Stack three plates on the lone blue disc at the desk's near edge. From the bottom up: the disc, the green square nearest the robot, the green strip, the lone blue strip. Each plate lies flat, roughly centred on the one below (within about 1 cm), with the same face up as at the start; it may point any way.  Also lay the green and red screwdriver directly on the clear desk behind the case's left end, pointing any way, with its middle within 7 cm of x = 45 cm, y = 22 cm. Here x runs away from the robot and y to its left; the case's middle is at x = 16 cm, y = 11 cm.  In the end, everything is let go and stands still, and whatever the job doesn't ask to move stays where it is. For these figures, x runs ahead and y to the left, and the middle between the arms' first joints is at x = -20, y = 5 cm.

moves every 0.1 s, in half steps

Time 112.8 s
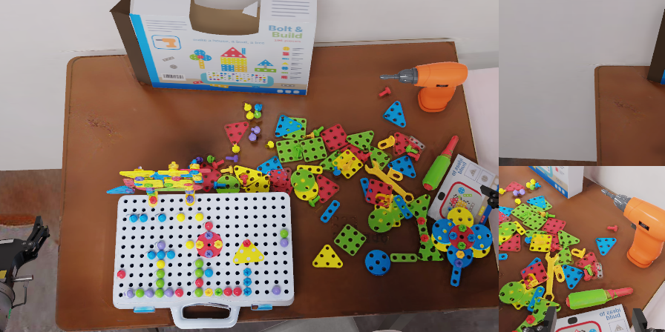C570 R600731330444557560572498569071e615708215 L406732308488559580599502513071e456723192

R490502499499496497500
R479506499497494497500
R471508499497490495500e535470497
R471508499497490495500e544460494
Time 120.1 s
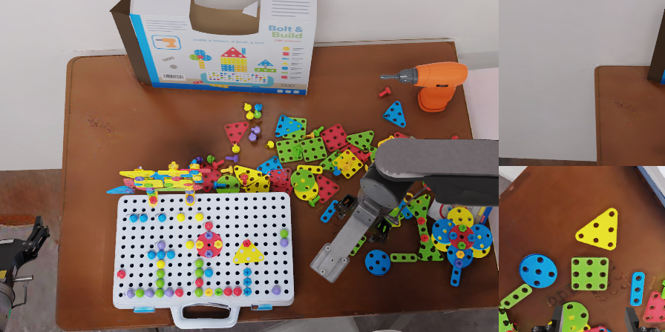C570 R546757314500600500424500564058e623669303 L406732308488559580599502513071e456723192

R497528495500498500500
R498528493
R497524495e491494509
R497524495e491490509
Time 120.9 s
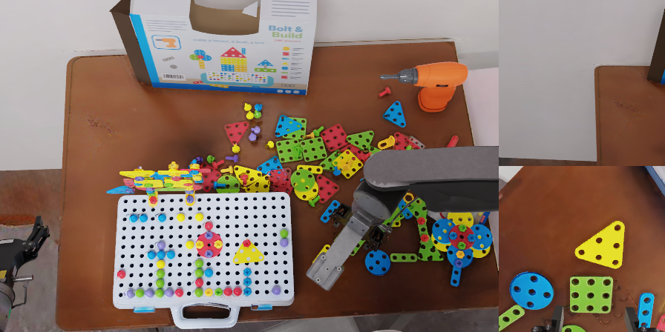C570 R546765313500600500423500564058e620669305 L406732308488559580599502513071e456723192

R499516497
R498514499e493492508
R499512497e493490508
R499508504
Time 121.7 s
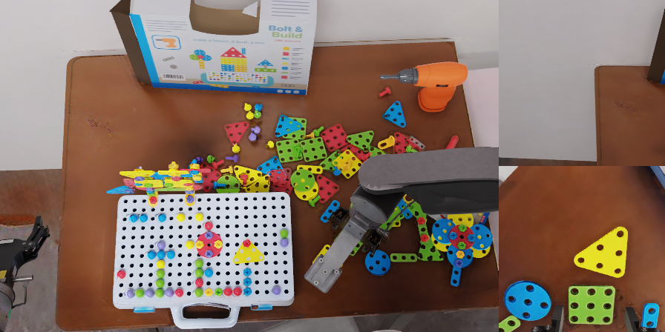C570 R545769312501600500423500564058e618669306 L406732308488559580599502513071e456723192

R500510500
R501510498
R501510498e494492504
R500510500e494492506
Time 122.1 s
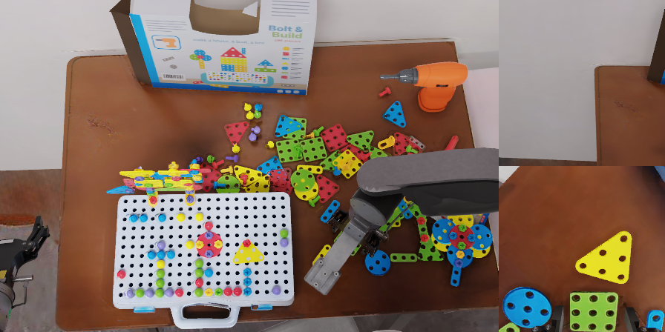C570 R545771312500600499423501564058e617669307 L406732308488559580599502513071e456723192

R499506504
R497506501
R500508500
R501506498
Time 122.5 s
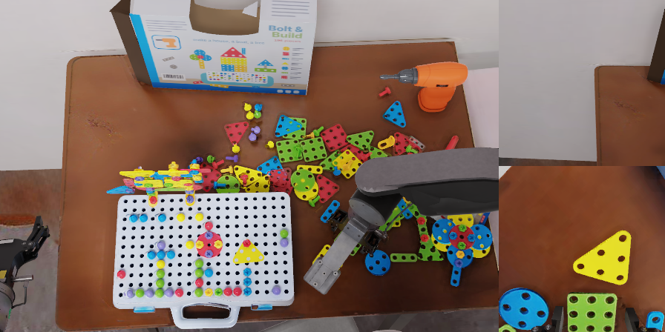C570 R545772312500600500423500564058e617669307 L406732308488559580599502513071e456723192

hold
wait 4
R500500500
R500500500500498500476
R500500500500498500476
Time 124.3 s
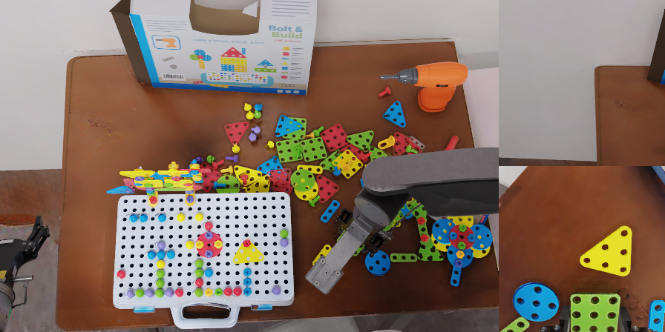C570 R547768311501600500427501569044e620668306 L406732308488559580599502513071e456723192

R513494487502530501490
R517496480499534502490
R519498481499534502490
R509498491500520500490
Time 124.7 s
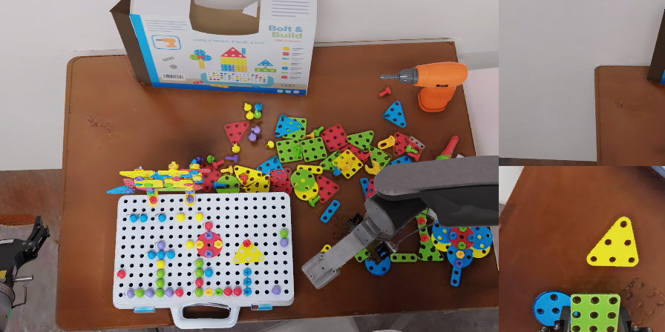C570 R550767308500600500445500583044e623669302 L406732308488559580599502513071e456723192

R509498491500520500490
R510496489501526503490
R513498487499522502490
R512498489500520500490
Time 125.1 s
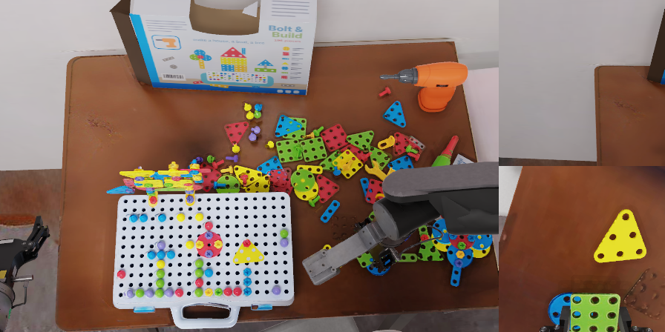C570 R553767305500600500458500591044e626670300 L406732308488559580599502513071e456723192

R511498493500522500490
R509498491500520500490
R509498492502516501490
R507500492499514502490
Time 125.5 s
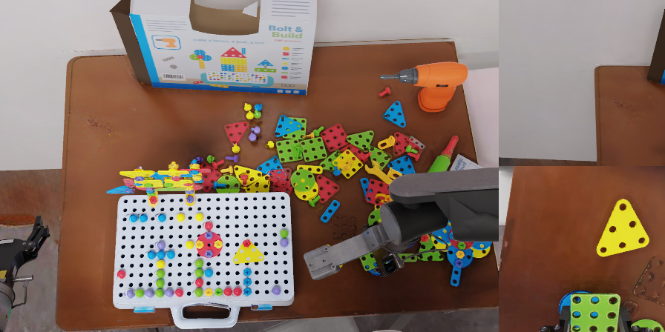C570 R555767303500600500471500596044e628671297 L406732308488559580599502513071e456723192

R506500494500514500490
R508500496502514501490
R504500495500512500490
R506500496500512500490
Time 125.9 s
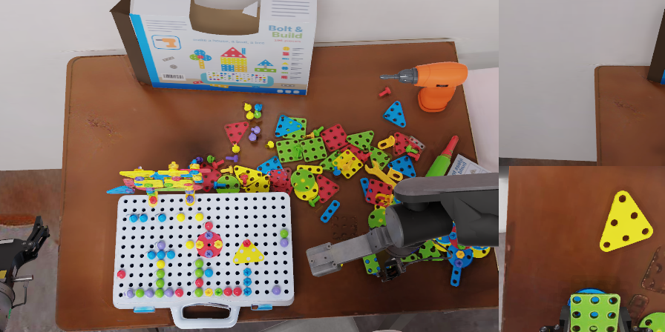C570 R556767302501600499479501598044e630672296 L406732308488559580599502513071e456723192

R503498499502506501490
R503502499500504500490
R499504502
R501506503502504501490
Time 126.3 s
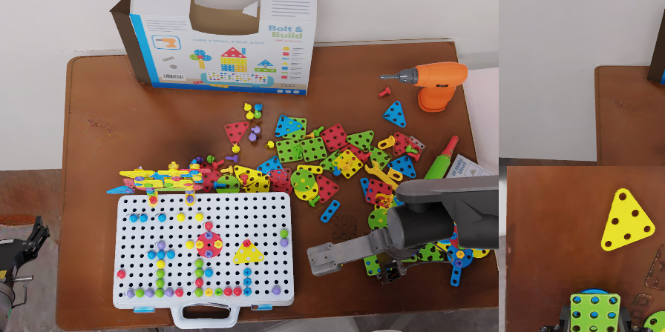C570 R557768301500600499482501598044e630672295 L406732308488559580599502513071e456723192

R501506503
R502506501500504500490
R501506503
R501506504
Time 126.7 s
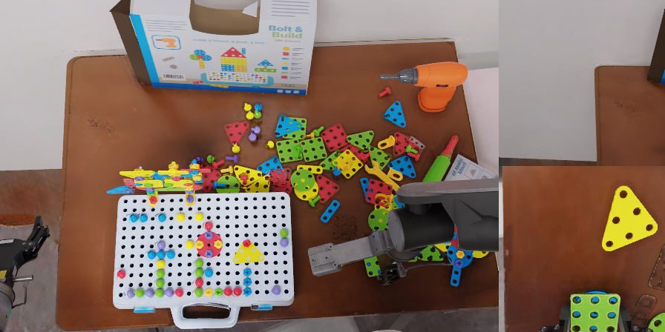C570 R557770301500600500484500599044e630673294 L406732308488559580599502513071e456723192

R497506503
R497506503
R497504503e496494507
R498500506e497492508
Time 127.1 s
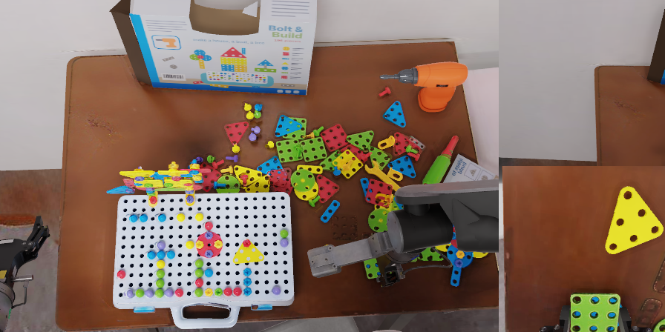C570 R557771300500600499485501599044e630673295 L406732308488559580599502513071e456723192

R497498509
R498498506
hold
R499500504
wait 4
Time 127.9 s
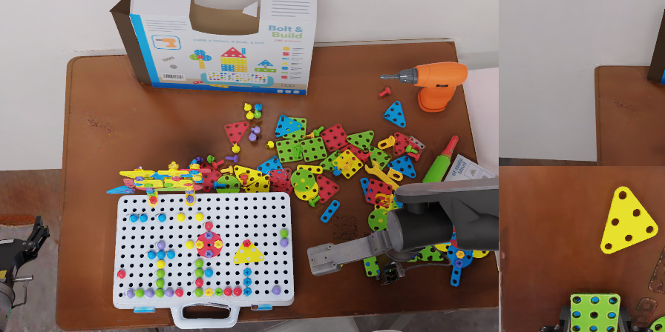C570 R557771301500600500485500599044e630673295 L406732308488559580599502513071e456723192

R499500502500502500514
R500500500500502500511
R500500500500500500508
hold
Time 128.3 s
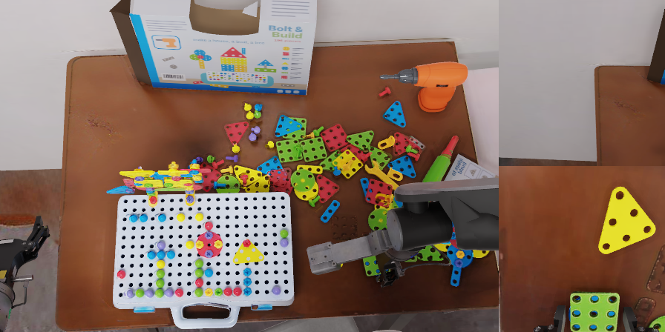C570 R557771301500600500485500599054e630673295 L406732308488559580599502513071e456723192

hold
hold
R501492498
R501484498
R508480501500502500500
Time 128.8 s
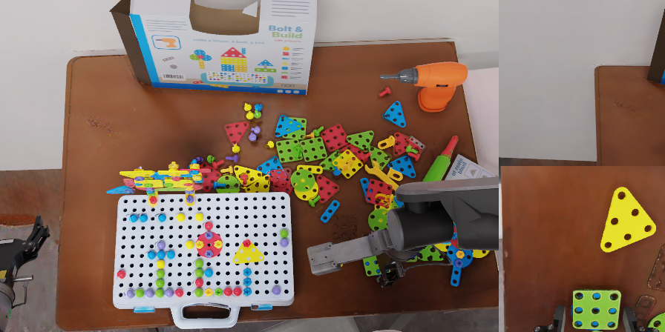C570 R557769301500600500485500599054e630672295 L406732308488559580599502513071e456723192

R517478506500506500500
R521478507500508500500
R523486508502508501472
R522494505502506501472
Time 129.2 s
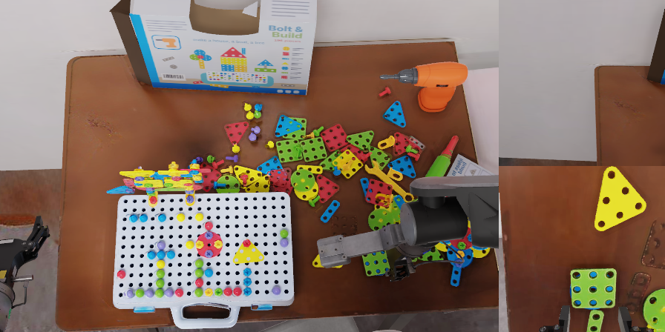C570 R561766302500600500490500599038e634669292 L406732308488559580599502513071e456723192

R520498503500506500482
R518498502
R518496504500506500500
R516498501
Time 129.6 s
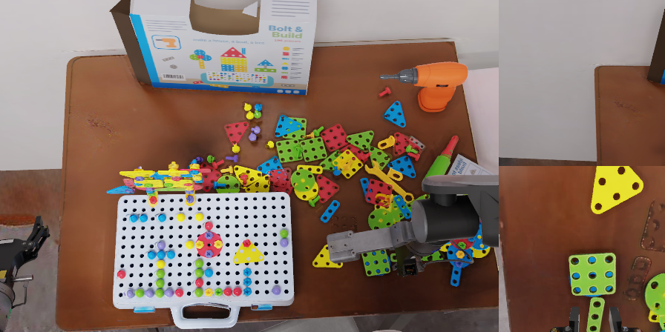C570 R565766302500600500493500600027e636666289 L406732308488559580599502513071e456723192

R514498503500504500500
R512498502
R512498502500504500500
R510498501
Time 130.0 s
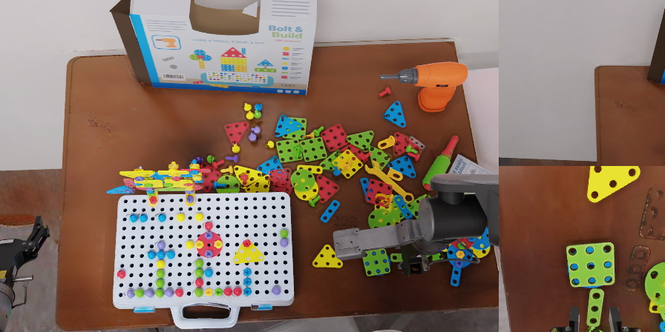C570 R567766303500600500495500600027e637665287 L406732308488559580599502513071e456723192

R510498501502504501500
R506498500
R506500500
R506500502
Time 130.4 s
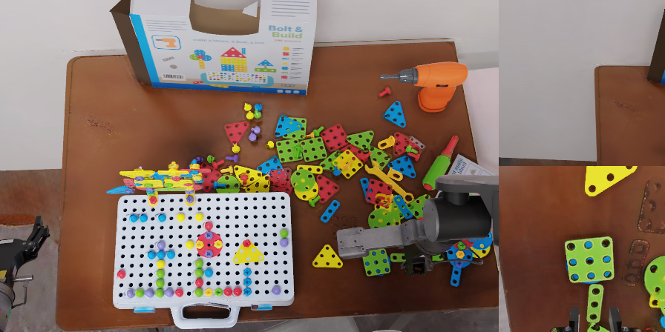C570 R568765303500600500497500600027e638664286 L406732308488559580599502513071e456723192

R510500501500502500500
R510500501498504499500
R510500501
R509500503500504500500
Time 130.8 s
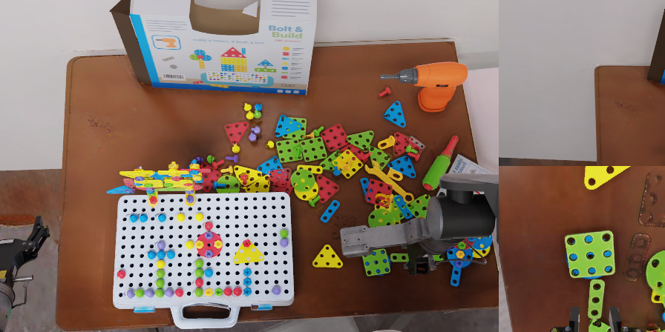C570 R570765303500600499499501600027e639663285 L406732308488559580599502513071e456723192

R511500504
R511500504
R508500503500502500500
R506500502
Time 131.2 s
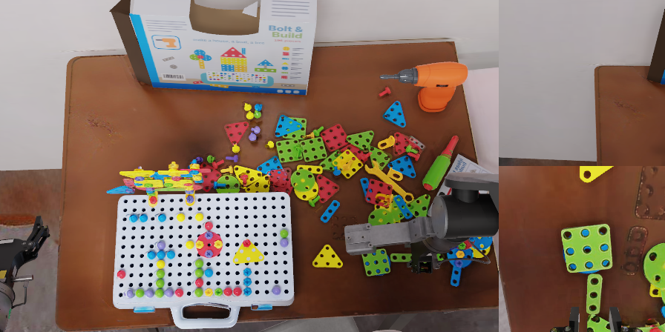C570 R571765303500600500500500600027e640663284 L406732308488559580599502513071e456723192

hold
hold
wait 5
R494508500
R490518499
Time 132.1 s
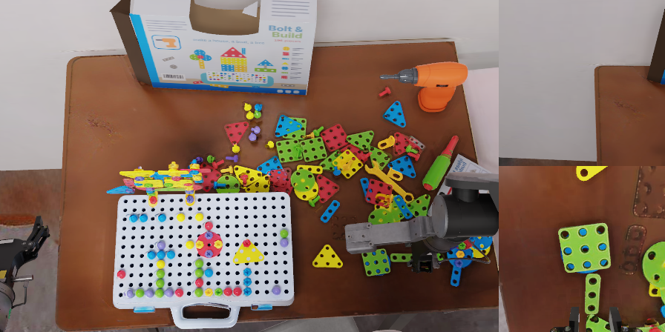C570 R571766304500600500501500600027e639663284 L406732308488559580599502513071e456723192

R490526499
R492530497
R495522496
R497514495
